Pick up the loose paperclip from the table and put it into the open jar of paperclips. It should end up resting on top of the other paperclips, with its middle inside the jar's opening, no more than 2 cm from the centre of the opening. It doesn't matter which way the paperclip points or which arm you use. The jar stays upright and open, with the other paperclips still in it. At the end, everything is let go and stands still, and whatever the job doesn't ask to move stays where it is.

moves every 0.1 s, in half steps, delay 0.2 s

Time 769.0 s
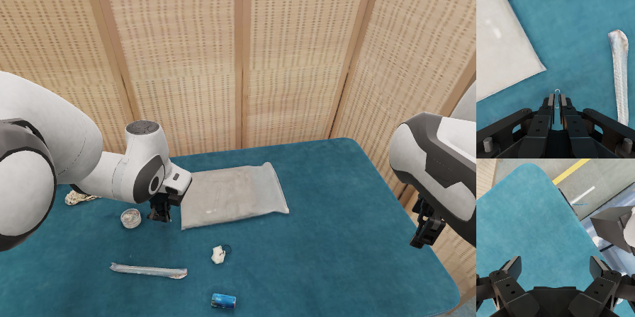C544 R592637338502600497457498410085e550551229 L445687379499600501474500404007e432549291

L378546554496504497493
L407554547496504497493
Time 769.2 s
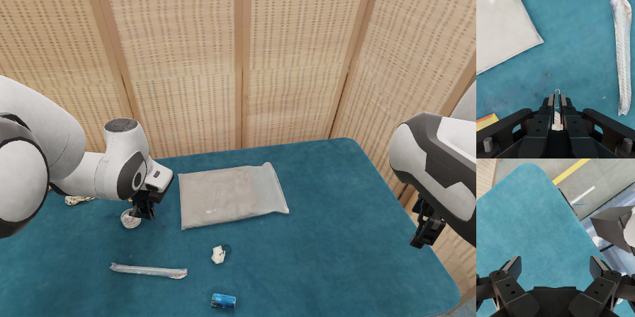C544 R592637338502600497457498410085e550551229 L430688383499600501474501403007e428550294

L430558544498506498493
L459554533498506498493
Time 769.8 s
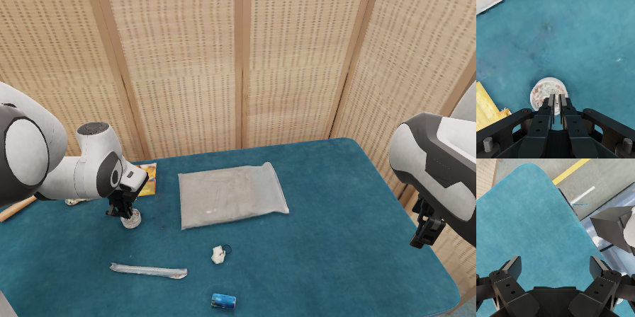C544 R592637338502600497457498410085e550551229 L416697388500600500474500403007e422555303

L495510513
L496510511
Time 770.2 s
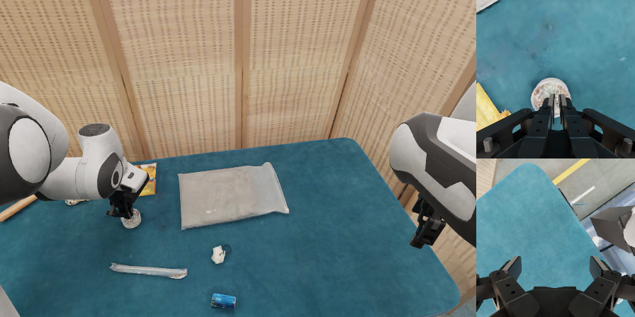C544 R592637338502600497457498410085e550551229 L416697388500600500473500404007e422555304

L497508507
L497506504
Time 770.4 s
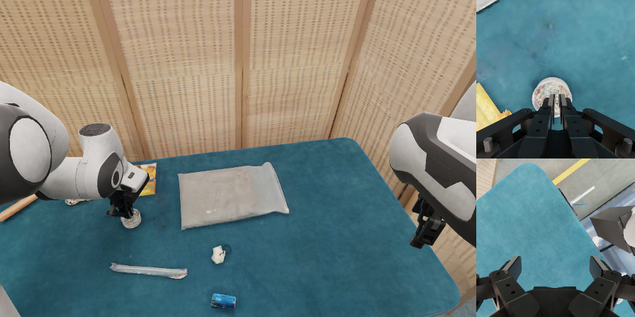C544 R592637338502600497457498410085e550551229 L416698389499600500473500404007e422556304

hold
hold
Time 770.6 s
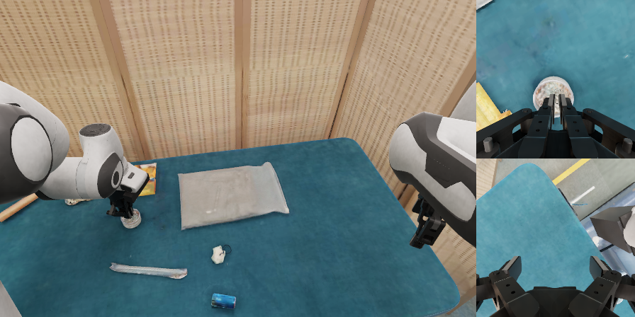C544 R592637338502600497457498410085e550551229 L415699390499600500472500404007e421556305

L504496499
L502496498
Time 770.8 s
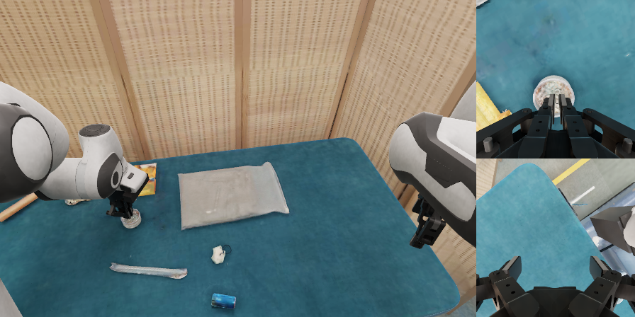C544 R592637338502600497457498410085e550551229 L415699390500600500472500404007e421557305

L502496498
hold
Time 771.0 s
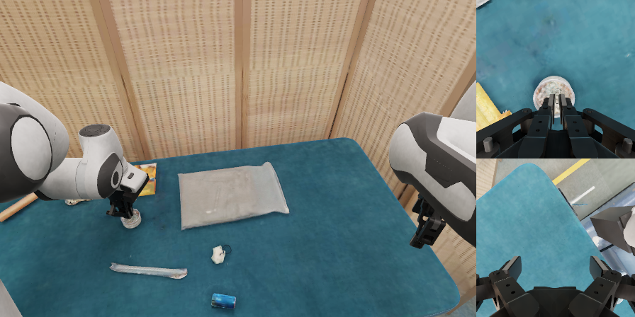C544 R592637338502600497457498410085e550551229 L416699390500600500472500404007e421557305

L498496498
L498496498
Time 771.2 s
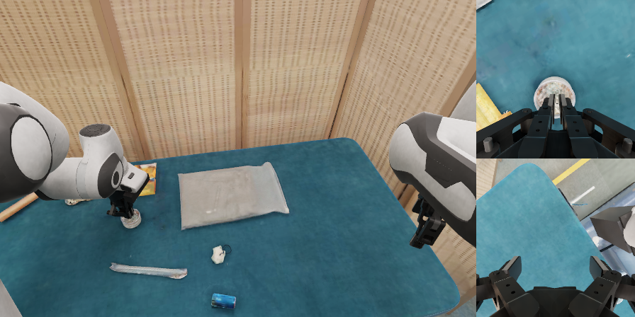C544 R592637338502600497457498410085e550551229 L415699390500600500472500404007e421557305

L498496498
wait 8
L501500496
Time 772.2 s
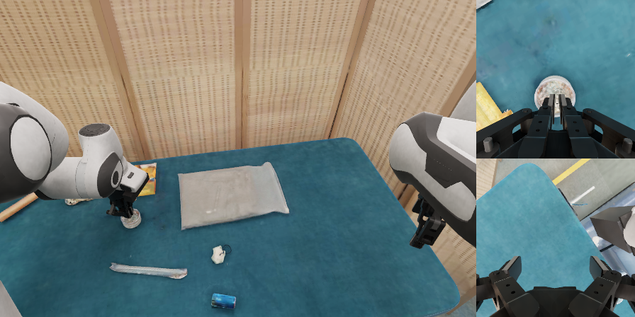C544 R592637338502600497457498410085e550551229 L415699390500600500472500404007e421557305

L501502496
L500508498
L498514500498500498493
L498514500
L498514500
L500514500498500498514
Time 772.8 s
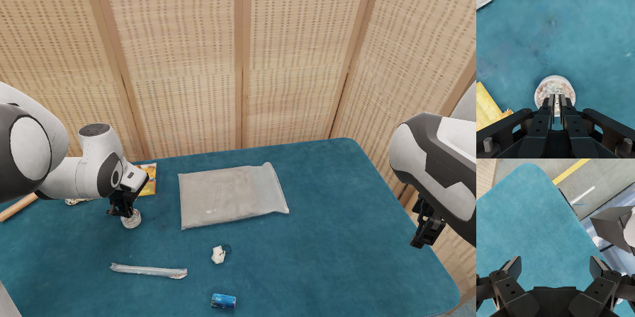C544 R592637338502600497457498410085e550551229 L415699390500600500472500404007e421556305

L502514500498500498509
L502500502498500498508
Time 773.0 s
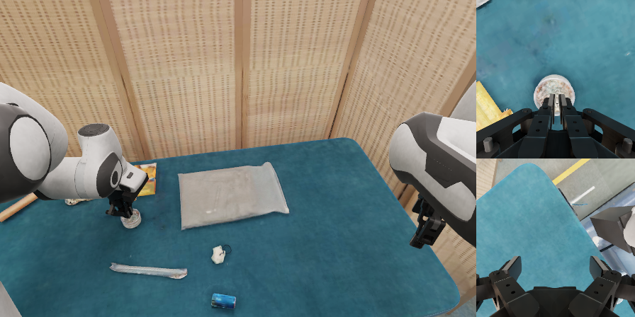C544 R592637338502600497457498410085e550551229 L415699390500600500472500404007e421557305

L501484504
L501446506500498498529
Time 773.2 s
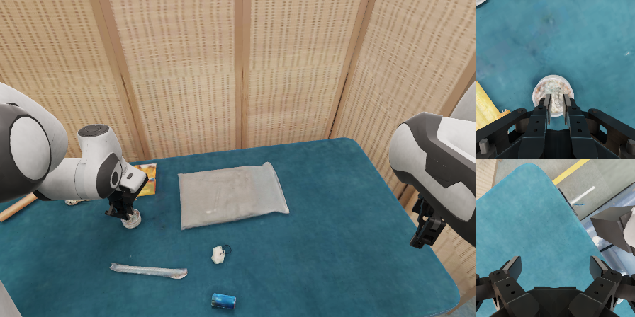C544 R592637338502600497457498410085e550551229 L415699389500600500471500404016e421557305

L501410506500498500529
L500392502500500500526
